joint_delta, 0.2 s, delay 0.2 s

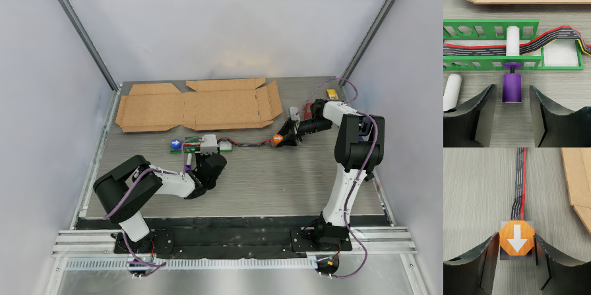R joints -6 123 87 -64 -64 -101, 383 -203 59, 1 90 -43, 100 -1 -2, 38. L joints -52 99 36 29 -47 -26, 321 85 40, 92 2 -40, 2 -100 -1, 40. Camera -112 24 853, 50 1 -87, -1 -100 -2

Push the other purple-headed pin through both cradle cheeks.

R503496501502500505462 L468324449354469469501
